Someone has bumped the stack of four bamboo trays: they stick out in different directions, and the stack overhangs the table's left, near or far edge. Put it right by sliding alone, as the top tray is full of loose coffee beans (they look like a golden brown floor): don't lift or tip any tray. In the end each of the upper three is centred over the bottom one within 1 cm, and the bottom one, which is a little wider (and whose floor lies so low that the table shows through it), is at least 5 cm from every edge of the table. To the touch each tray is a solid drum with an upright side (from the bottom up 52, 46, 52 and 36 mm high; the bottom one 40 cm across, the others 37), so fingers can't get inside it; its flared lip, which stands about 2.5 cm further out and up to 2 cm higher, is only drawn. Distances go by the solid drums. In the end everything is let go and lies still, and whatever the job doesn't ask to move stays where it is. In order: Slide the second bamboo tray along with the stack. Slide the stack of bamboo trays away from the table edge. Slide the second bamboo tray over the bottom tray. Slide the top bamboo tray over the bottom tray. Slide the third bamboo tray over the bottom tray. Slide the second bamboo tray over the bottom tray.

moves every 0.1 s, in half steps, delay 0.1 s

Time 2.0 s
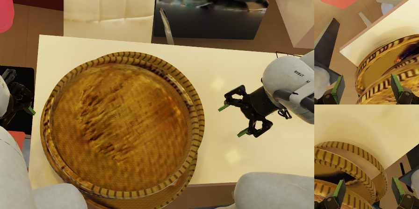C554 R603690367466594498564521426088e616574262 L463690342531595507537481591088e490575241

R497584482467546520500 L507586481478456469500e454454612
R493584482467546520500 L507586481478456471500
R487584481467544520500 L505586480476456472500
R485586481467544520500 L503586480476456472500
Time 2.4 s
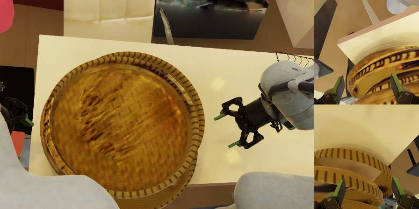C554 R602702363455589492544514412088e617569277 L465702338544589506514486598088e484569254

R481586481467542518500 L509588481476456470500
R481588481467540518500 L513588483476456470500
R477588482469540518500 L519588489478460471500
R475590486469538518500 L524588494478462471500
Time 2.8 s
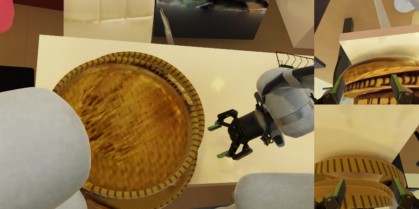C554 R599713359443582490522503403088e619566295 L467713335556582508490498599088e475566271

R475586492471536516500 L534586504480466473500
R478578496475530514500 L539580509480470477500
R480568499479524512500 L537572513483476481500
R484548505485516509500 L525552512487486489500
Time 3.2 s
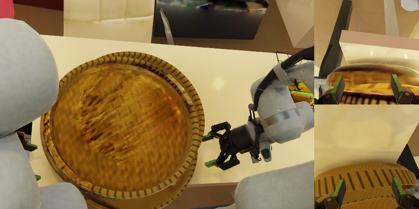C554 R594724356435575490503490401088e618567315 L473724334566574513471510595088e465567289

R485530509491510509500 L525534516494492494500
R485516511495506508500 L527520520498496496500
R483508511498506506500 L532512522
R483506511500504506500 L531508520500500498500
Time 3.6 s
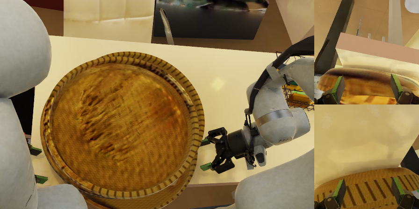C554 R593729355432573489498483401088e617570326 L477729335568572513465516592088e462571300

R483504509500504506500 L527508518
R482506507500502506500 L523510516500500498500
R482506507 L523510514
R482508507500502504500 L523512514500498498500
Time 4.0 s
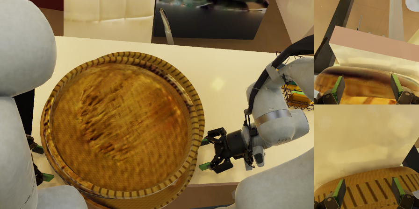C554 R592730355432572490496483402088e617571327 L480730337569571514465517592088e463571302

R484508507 L523510512
R486506507 L517510509
R488504507 L511508507
R488504507 L507506508
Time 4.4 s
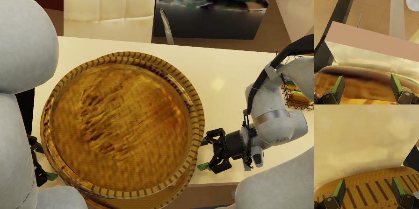C554 R592730355431572490495482402088e616571328 L482730338570570514463518591088e463572303

R488504507 L507506508
R490504505 L507504508
R494504502 L506504506
L504504502
